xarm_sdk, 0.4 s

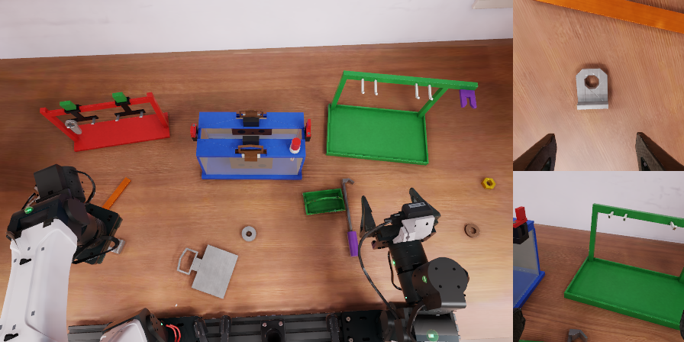R 243 -237 167, 99 9 -12, 11 -99 10, 91. L 198 348 89, 4 13 -99, 94 -35 -1, 49. Camera 72 27 797, 35 -1 -94, -4 -100 0
right.set_servo_cartesian([242.7, -237.5, 167.3, 139.9, -80.9, 45.8])
right.set_gripper_position(850)
left.set_servo_cartesian([198.3, 348.2, 89.2, -179.7, -7.9, 69.4])
left.set_gripper_position(453)

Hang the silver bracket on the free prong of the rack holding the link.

right.set_servo_cartesian([242.7, -237.5, 167.5, 139.7, -80.9, 46.0])
left.set_servo_cartesian([190.9, 347.7, 70.1, -179.2, -6.1, 71.3])
left.set_gripper_position(454)
